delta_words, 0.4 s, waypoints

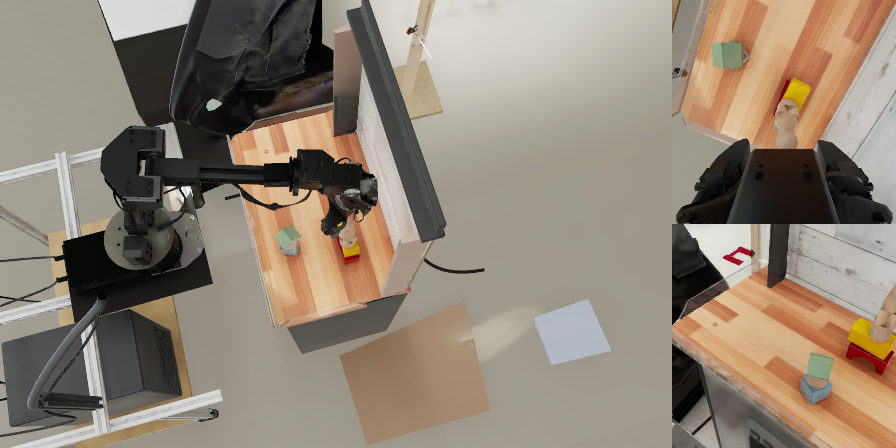R 17 902 298, -2 100 0, 77 1 64, 55. Camera 1095, 0 95 31, 100 0 0

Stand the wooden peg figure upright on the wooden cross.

R up 26 tipright 1 open 1
